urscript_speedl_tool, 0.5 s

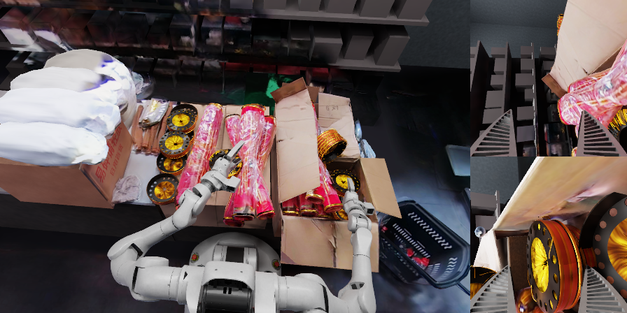R 607 1330 709, 19 55 82, -11 84 -53, 107. L 28 1000 716, 53 19 83, -11 98 -16, 99. Camera 1572, 0 82 57, 100 -1 0

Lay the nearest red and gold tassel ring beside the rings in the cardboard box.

speedl(in_tool([0.000, -0.005, -0.090, -0.07, 0.00, 0.02]), a=5) # right
rq_move(26) # right
speedl(in_tool([0.000, 0.000, 0.000, 0.00, 0.00, 0.00]), a=5) # left
rq_move(41) # left
